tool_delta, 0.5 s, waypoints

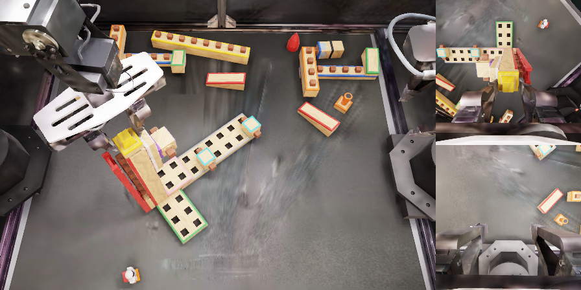R 283 438 248, -32 95 0, 0 0 100, 54. L -131 439 210, 1 100 0, -79 0 -62, 30. Camera 729, 0 91 41, 100 0 0

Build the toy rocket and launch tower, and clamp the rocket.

R500500500500500500499 L501500507499500500470
